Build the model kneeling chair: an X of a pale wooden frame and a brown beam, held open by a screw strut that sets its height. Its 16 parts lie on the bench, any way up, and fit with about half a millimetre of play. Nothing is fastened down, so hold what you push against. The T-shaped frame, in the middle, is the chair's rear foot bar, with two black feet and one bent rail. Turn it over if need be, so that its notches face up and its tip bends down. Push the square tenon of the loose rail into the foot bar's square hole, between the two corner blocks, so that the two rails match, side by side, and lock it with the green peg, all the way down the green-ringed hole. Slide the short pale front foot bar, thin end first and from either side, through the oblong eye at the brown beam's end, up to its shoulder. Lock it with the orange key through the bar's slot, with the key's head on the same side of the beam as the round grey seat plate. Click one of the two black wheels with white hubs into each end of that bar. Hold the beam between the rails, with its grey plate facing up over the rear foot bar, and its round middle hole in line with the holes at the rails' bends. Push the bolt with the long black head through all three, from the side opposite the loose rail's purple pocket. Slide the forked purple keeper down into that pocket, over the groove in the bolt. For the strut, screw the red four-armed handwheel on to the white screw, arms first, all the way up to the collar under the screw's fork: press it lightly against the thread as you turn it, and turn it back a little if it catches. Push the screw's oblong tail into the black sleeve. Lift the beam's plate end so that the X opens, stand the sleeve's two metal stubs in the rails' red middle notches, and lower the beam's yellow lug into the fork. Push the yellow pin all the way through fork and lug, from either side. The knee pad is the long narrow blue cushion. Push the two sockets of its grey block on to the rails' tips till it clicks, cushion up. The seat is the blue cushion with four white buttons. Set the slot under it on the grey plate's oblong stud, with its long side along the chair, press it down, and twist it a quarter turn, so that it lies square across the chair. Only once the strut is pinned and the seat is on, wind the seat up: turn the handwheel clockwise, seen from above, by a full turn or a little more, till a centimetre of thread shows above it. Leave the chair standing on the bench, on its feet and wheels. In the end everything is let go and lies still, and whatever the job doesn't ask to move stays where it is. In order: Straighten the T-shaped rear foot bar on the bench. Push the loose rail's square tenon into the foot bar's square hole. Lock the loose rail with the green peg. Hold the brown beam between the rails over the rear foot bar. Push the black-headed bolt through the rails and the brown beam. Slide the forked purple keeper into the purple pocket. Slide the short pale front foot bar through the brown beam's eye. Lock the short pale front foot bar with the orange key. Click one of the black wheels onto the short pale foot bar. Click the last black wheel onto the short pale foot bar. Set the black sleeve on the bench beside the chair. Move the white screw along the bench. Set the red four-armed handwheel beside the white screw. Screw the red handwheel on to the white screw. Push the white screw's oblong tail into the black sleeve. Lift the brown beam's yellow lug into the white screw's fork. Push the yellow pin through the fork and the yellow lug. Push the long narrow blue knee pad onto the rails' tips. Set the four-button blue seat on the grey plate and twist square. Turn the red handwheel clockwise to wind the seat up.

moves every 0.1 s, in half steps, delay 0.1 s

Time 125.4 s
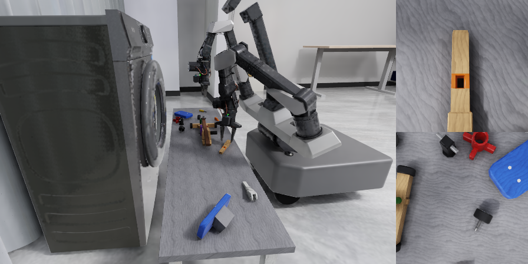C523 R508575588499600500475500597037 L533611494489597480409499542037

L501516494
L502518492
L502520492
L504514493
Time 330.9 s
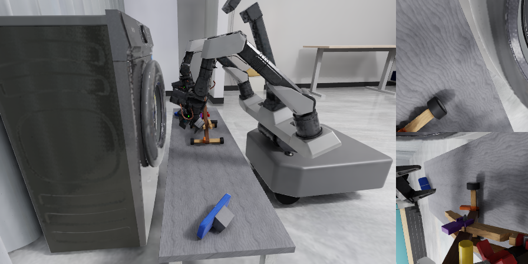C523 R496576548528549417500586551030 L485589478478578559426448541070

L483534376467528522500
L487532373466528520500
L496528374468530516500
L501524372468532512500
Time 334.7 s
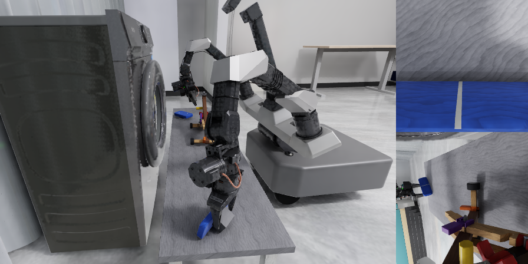C523 R496576548528549417500586551030 L516611366500600500556500583070

L499516497
L499512497
L499506497
hold
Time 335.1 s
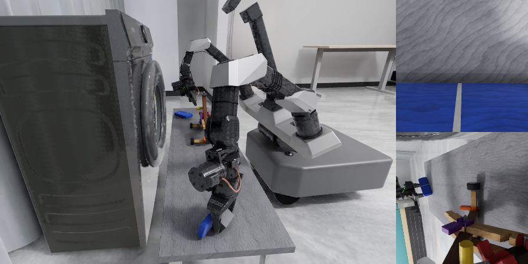C523 R496576548528549417500586551030 L516613366500600501556500583070

hold
hold
L498502499500500500460
L500500500500500500460
L500500500500500500460
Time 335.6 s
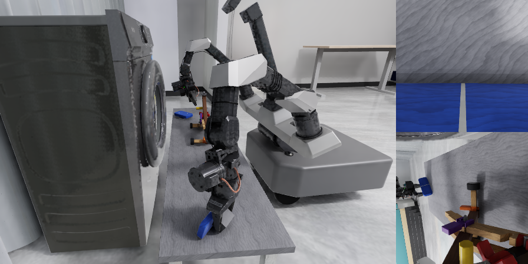C523 R496576548528549417500586551030 L515613365499600500556501583053

L502500501500500500460
L502500501500500500460
L500500500500500500460
hold
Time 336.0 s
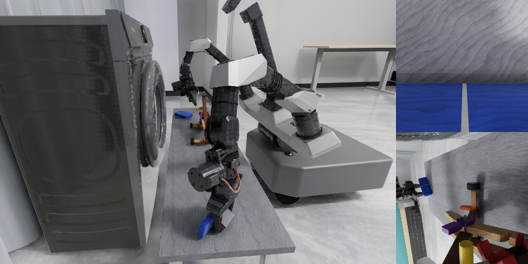C523 R496576548528549417500586551030 L515613365499600500556501583053

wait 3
R503486520491488527500 L498470503
R504472541483478555500 L495440504500502500490
R506464550483478562500 L474442538504510509490
R509466544484480560500 L452460569509516517490
R513470535486478561500 L450486605515522518490
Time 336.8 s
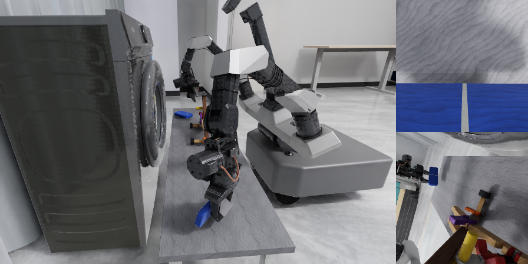C523 R496571555522549416457583537030 L513606370497600502558500581053

R514474528486478561500 L451500619517524519490
R516480516485478563500 L461500625520524518490
R517488510488478562500 L468496626520524518490
R524494495490476563500 L479488626521524516490
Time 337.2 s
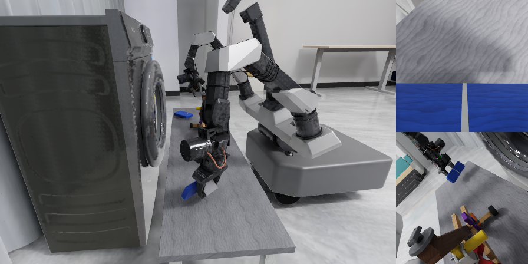C523 R499566560514548414415550515030 L503606396484597518572499569053

R528498484489478565500 L484484629522524517490
R537494475487476564500 L492480629522524517490
R542490475489474565500 L498480630523526516490
R527492485493486537500 L498482630526526515490
